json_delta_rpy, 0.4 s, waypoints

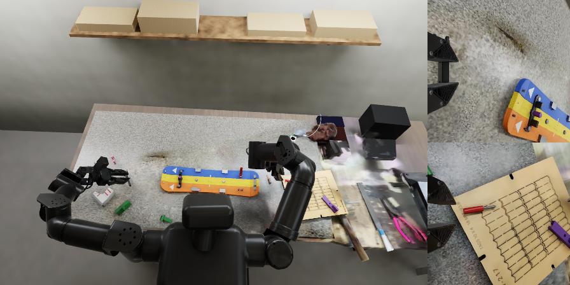R 446 -371 72, -7 -45 -89, -96 28 -7, 26. L 412 462 57, 33 -62 -72, -88 -48 1, 29. Camera -151 -37 1344, 53 2 -85, 5 -100 0

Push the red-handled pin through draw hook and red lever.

{"right": {"position": {"x": -0.7, "y": -30.6, "z": -7.3}, "rotation": {"roll": -1.7, "pitch": 4.7, "yaw": 9.4}, "grip": 0.27}, "left": {"position": {"x": 0.1, "y": 0.0, "z": 0.0}, "rotation": {"roll": 0.0, "pitch": -0.1, "yaw": 0.0}, "grip": 0.00}}
